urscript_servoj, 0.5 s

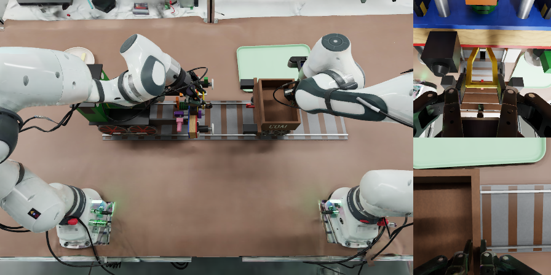R joints -9 -15 38 -149 9 140 23, 380 -325 181, 4 -4 -100, 1 -100 4, 12. L joints -36 8 -13 -129 -54 154 -92, 387 42 214, -2 -57 -82, 100 0 -2, 42. Camera -92 21 1039, 35 1 -94, 0 -100 -1
servoj([-0.1524, -0.2639, 0.6647, -2.6069, 0.1522, 2.4360, 0.3985]) # right
rq_move(219) # right
servoj([-0.6266, 0.1317, -0.2267, -2.2588, -0.9364, 2.6805, -1.6140]) # left
rq_move(130) # left

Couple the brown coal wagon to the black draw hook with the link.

servoj([-0.1424, -0.0920, 0.7647, -2.4500, 0.0600, 2.4100, 0.6029]) # right
rq_move(249) # left
